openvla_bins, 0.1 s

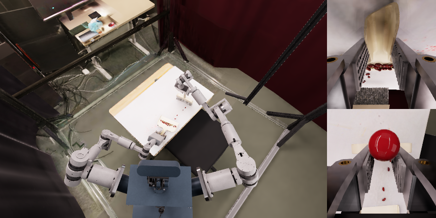R 165 -128 1354, 22 11 97, 85 46 -25, 21. L -10 199 1417, 30 -15 94, -89 -39 22, 25. Camera 1373, -1 -46 -89

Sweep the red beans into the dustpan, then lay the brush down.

128 129 129 128 128 128 0 130 128 128 128 129 129 0
